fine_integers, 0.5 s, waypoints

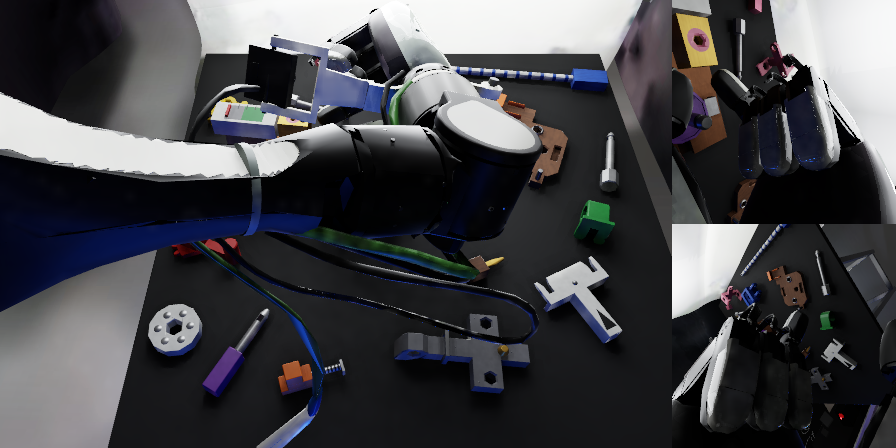R 438 -319 183, 0 0 -100, -56 -83 0, 61, tips 39 115 69, 42 29 76, 23 74 4, 38 72 -9, 49 71 -26. L 505 52 81, 11 36 -93, 97 -26 2, 16, tips 34 -93 72, 34 -50 74, 17 -76 7, 31 -76 -4, 42 -80 -24. Camera 138 46 463, 56 0 -83, -4 -100 -3
43831,-31859,18343,29975,-9247,-10,6133,3867,11536,6928,4163,2880,7606,2301,7426,450,3804,7176,-949,4935,7051,-2603,50503,5189,8073,-22865,-17638,-4596,1557,3443,-9319,7242,3449,-5028,7376,1717,-7637,740,3101,-7556,-376,4226,-7953,-2422

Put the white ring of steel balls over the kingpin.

43842,-31865,18337,29959,-9264,14,6597,3868,11531,6928,4164,2884,7606,2302,7427,452,3804,7176,-948,4934,7051,-2604,50340,5167,9261,-22873,-17710,-4469,5782,3410,-9701,7355,3446,-4665,7509,1719,-7637,742,3100,-7556,-377,4226,-7953,-2422
